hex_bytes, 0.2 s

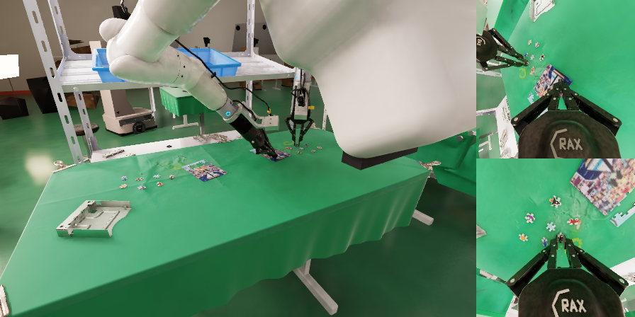R 258 365 1004, 0 100 0, -97 0 23, 13. L 141 365 862, 63 71 31, -14 50 -85, 0. Camera 381, 0 40 92, 100 0 0

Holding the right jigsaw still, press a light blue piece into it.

7FC800805800800800E73800800800800800800FFF
